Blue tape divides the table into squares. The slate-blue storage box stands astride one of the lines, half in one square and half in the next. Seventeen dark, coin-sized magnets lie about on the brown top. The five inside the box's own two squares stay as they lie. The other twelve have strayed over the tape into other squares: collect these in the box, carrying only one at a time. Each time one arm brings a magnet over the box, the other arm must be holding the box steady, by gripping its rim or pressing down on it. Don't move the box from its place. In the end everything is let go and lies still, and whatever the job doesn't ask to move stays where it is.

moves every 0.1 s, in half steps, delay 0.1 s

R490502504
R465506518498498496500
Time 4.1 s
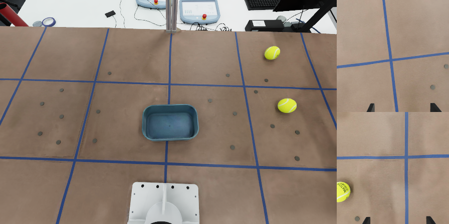C569 R691616314494600493600505497088 L303602336503599513599500483088

R424516536498496492500
R371524557497494488500
R311536572497492484500
R252548576499492482500
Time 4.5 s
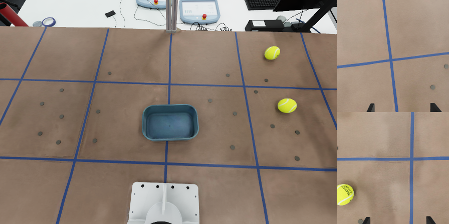C569 R684618317497600492600503498088 L303602336503599513599500483088

R291540561501492486500
R246548553503492488500
R199556537505492490500
R251546524506494494500
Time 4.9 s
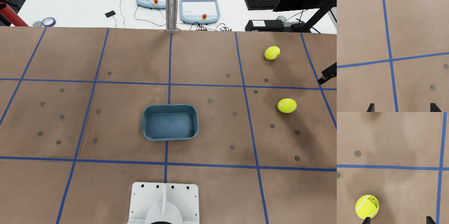C569 R657624326504600492600496501088 L303602336503599513599500483088

R198552507508494496500
R274538497506494498500
R218544476508494502500
R282532475506496502500
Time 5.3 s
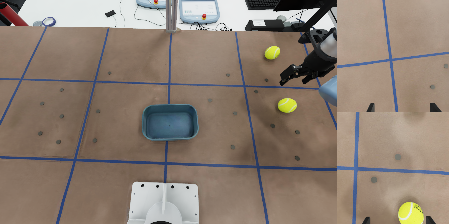C569 R624630328507600494600493503088 L303602336503599513599500483088

R223536450506496506500
R286526457506498506500
R232526427506500510500
R295518438504500510500
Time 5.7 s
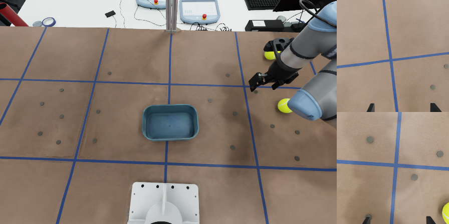C569 R595634323506600497600494505088 L303602336503599513599500483088

R247516409505500514500
R308510425505500512500
R271506399505502516500
R258500380503504518500
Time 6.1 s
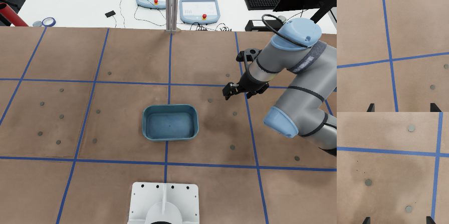C569 R568637314501600499600499504088 L303602336503599513599500483088

R303498400503504516500
R306494392501504516500
R331490398499504516500
R364490415499504514500
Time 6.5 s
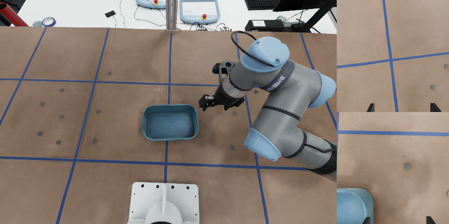C569 R543637302495600500600505503088 L303602336503599513599500483088

R403490439499502510500
R440492463500502506500
R467494480
R484496491
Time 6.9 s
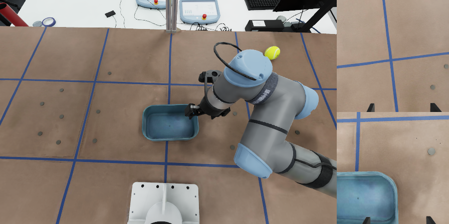C569 R530636294491600499600509501088 L303602336503599513599500483088

R492496494
R496496498
R496496498
hold
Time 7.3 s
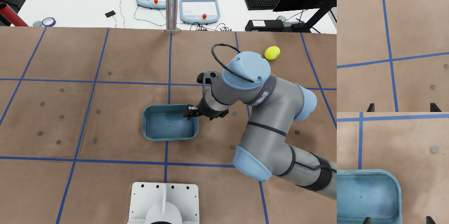C569 R528636293490600500600510501088 L303602336503599513599500483088

hold
hold
L506508498
L519530487498498502500
L543562472494498504500
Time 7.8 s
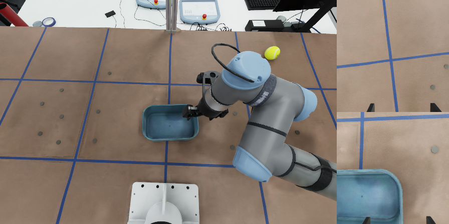C569 R528635293490600500599510501088 L303603336503599513599500483088

L570598450492496506500
L596632427490494508500
L617656400488494509500
L634670375488492509500
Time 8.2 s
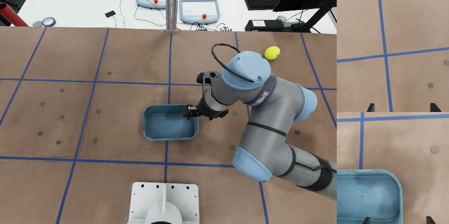C569 R528635293490600500599510501088 L310613331500600510599502485088

L643674351488492507500
L612632378492494504500
L613624364494492502500
L611612354494492500500
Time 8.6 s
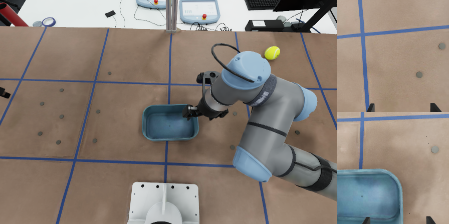C569 R528635292490600500599510501088 L326633316497600505599504488088

L616608338494490498500
L614598332494490494500
L602580339494490492500
L585562360494490492500
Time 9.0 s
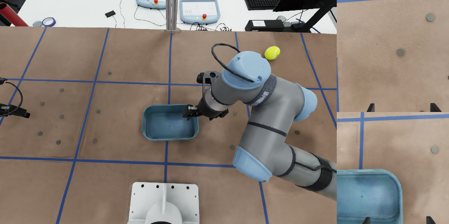C569 R528635293490600500599510501088 L339646298497600502600503491088

L563542393496492494500
L541524430498496496500
L522512459
L511506477
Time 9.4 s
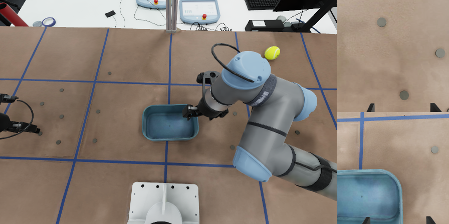C569 R528636293490600500600510501088 L347652284499600500600501495088

L505502490
L504500494
hold
hold
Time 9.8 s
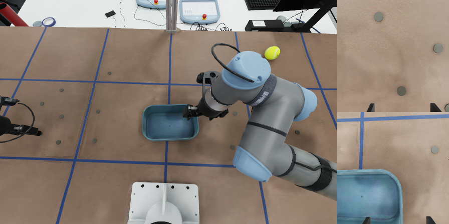C569 R528636293490600500600510501088 L348653282500600500600500495088

hold
hold
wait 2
R502510502500498500478 L498504502498500500474
R504520504500498500478 L498506502498498500474
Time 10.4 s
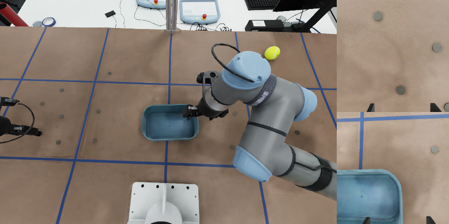C569 R528636293490600500600510501088 L349653282500600500600500495088

R506528506500498500478 L500508504498498500474
R506530508 L500510504
R506530508500496500491 L500510504500500500483
R506530506 L500510504
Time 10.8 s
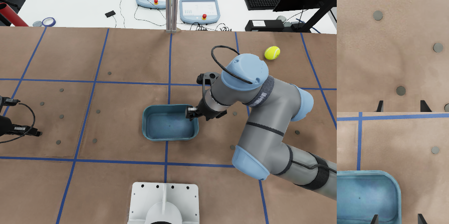C569 R529638293490600500599510502066 L348653282500600500600500495062

R506526506 L500510504
R504524504500498500464 L500512504500500500473
R502522502500498500464 L500514504500500500474
R500520500500500500464 L502514504500500500474
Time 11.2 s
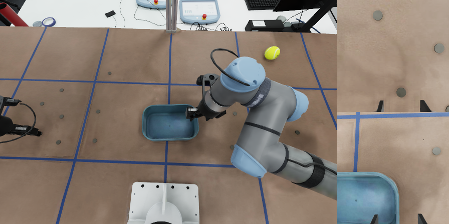C569 R530641294490600500599510503066 L348654282500600500600500495061

R498520498 L502514504
R498518498500500500477 L502514504500500500484
R498516498498500500491 L502514504
R498516498 L500512504
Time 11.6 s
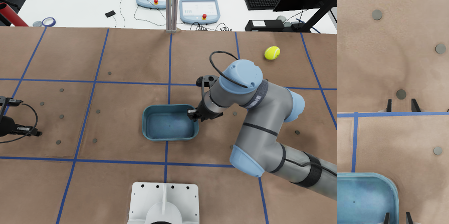C569 R530644294490600500599510503030 L349656283500600500600500495035

R498514498 L500512504
R498512498 L500510502
R496510498 L502510502
R496510498 L502508502
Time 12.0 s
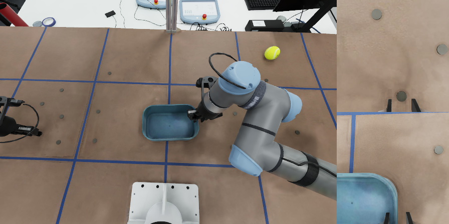C569 R530645294490600499599510503030 L349657283500600500600500495035

R496508498 L502508502
R496508498 L500508502
R496508498 L500508504
R496508498 L500508504
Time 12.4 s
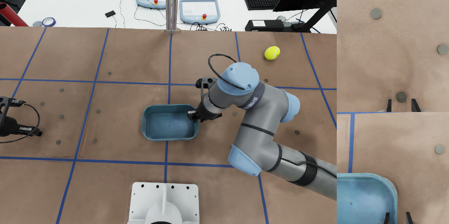C569 R530646294490600499599510503030 L349658283500600500600500495035

R496508498500500500488 L502508504
R496508498500500500488 L502508502
R496508498500500500488 L502510502
R496504498 L500508502
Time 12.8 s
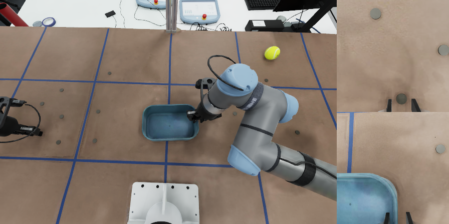C569 R530647294490600499599510503025 L349658283500600500600500495035

R496502498500500500481 L500506502
R496500498500500500482 L500504502
R496500498500500500482
R496500498500500500482
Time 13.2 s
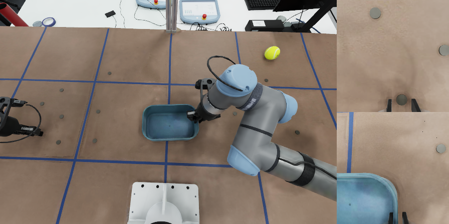C569 R529648294490600499599510503013 L349659284500600500600500495035

R498500500500500500493
R498500500500500500493
R500500500500500500493
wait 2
L500502500
L500504500
L502506502
L502506502
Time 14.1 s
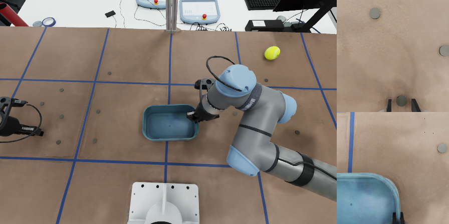C569 R529648294490600499599510503007 L349660284500600500600500495035

L502506502
L500506502
L500506500
L500506500
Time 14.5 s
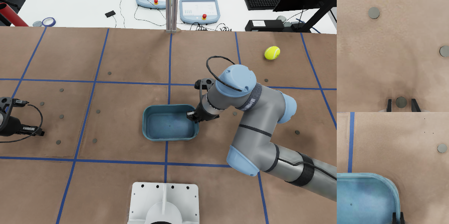C569 R529648294490600499599510503007 L349660284500600500600500495035

L500506500
L500506500
L500506500
L500506500
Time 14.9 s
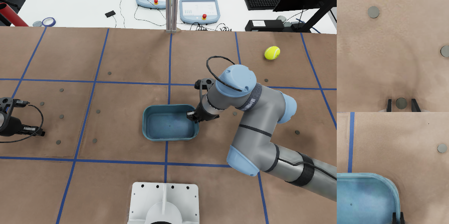C569 R529648294490600499599510503007 L349661284500600500600500495035

L500508500
L500500500
hold
L500498500
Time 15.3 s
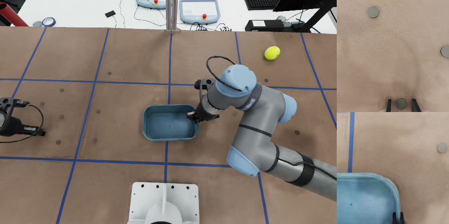C569 R529648294490600499599510503007 L349661284500600500600500495036

L500496500
L498494498
L500494500
L498496500
L498496500
L498498502
L498500504
L498500504
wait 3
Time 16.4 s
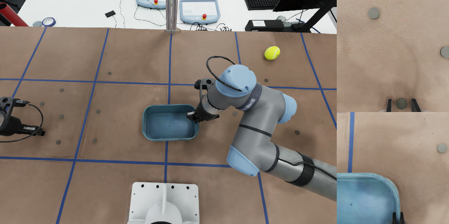C569 R529648294490600499599510503007 L349661284500600500600500495035

hold
L500500502500500500464
L500500502500500500464
L500500502500500500464
L500500502
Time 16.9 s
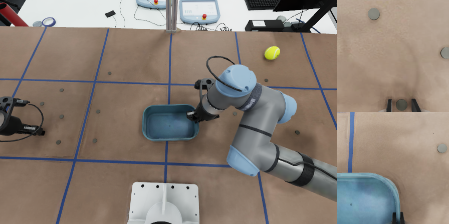C569 R529648294490600499599510503007 L349661285500600500600500495030

L510468501500500500475
L522436501500500500482
L562408505500500500482
L598394507500500500482
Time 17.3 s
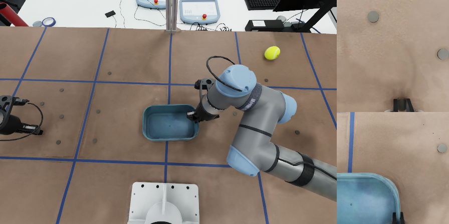C569 R529648294490600499599510503007 L350658285500600500600500495018

L629388510
L651386512
L623412510
L627412510500498498490
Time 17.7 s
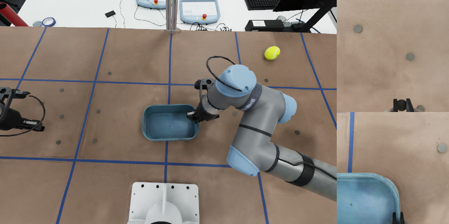C569 R529648294490600499599510503007 L364645286499600500600501495018

L631410511
L645404511
L617422508
L625418508
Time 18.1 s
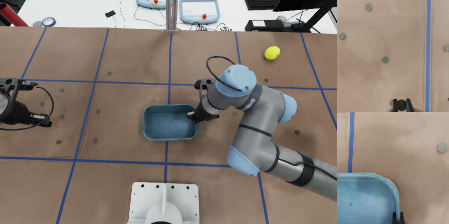C569 R529648294490600499599510503007 L379635288500600500600500496018

L631414509500498500490
L645404511
L617422508
L623418508
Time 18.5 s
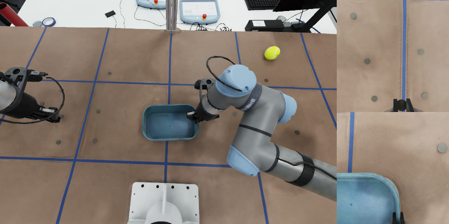C569 R529648294490600499599510503007 L395625290500600500600500497018

L631414507
L645404511
L657396512
L623418508
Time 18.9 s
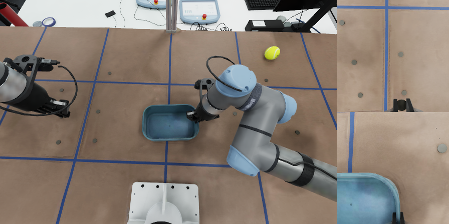C569 R529648294490600499599510503007 L410615291500600500600500497018

L604430505500498500490
L586442504
L560460501
L540472500
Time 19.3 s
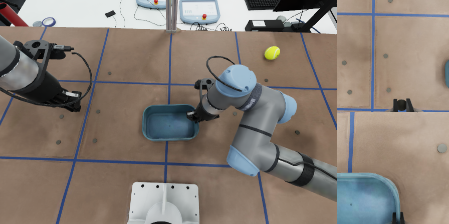C569 R529648294490600499599510503007 L424606292500600499600500497018

L522484499
L512492499
L506496498
L504498498
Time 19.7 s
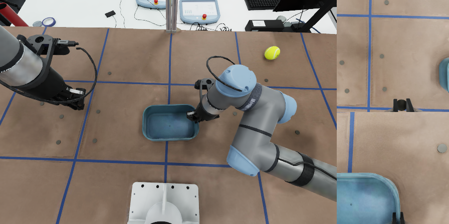C569 R529648294490600499599510503007 L427603293500600499600500498018

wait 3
L508508504
L533528514
L570558529
L614594540500498502490
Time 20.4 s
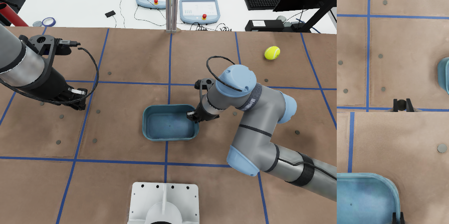C569 R529648294490600499599510503007 L429604293500600500600500498018

L659626548
L699650546
L664622534
L681628525500496500490
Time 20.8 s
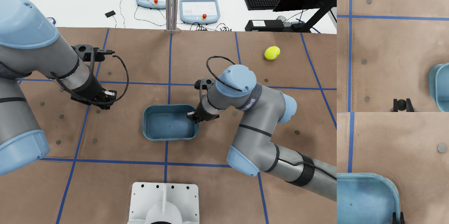C569 R529648294490600499599510503007 L446617298499600500600501498018

L693628512
L706632504
L708626494
L686610487500496500490
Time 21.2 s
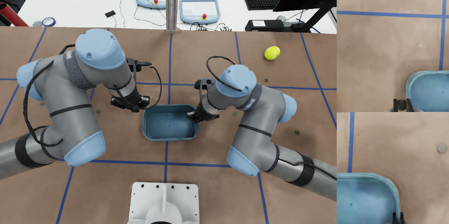C569 R529648294490600499599510503007 L469633300499600500600501500018

L643582485
L595554487
L556532491
L528518497
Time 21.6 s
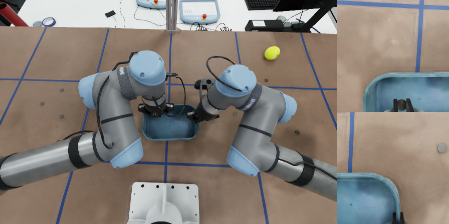C569 R529648294490600499599510503007 L488643299500600500600500501018

L512510499
L504506500
hold
L496498502
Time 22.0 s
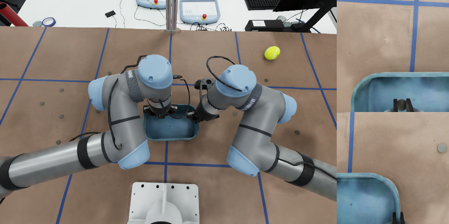C569 R529648294490600499599510503007 L491645298499600500600501501018

L494498502
L494496502
L494496500
L494496500
L496498502
hold
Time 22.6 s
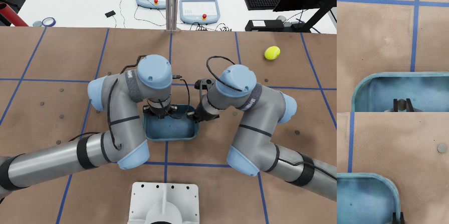C569 R529648294490600499599510503007 L490645298499600500600501501018

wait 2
L502512500
L502526500
L502536500
L502546498
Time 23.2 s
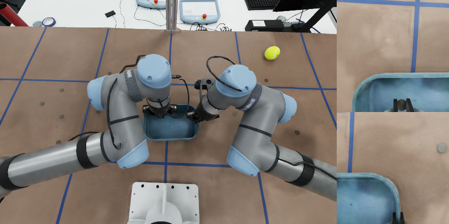C569 R529648294490600499599510503007 L490646299500600500600500501018

L502550496
L500554496
L500554496
L500554496
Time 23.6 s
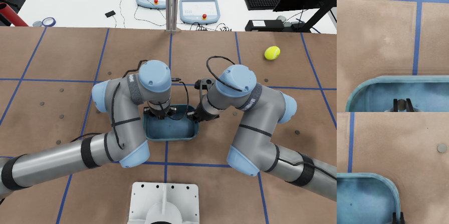C569 R529648294490600499599510503007 L490651299500600500600500501018

L500548496
L502542496
L502528496500500500518
L502518496500500500517
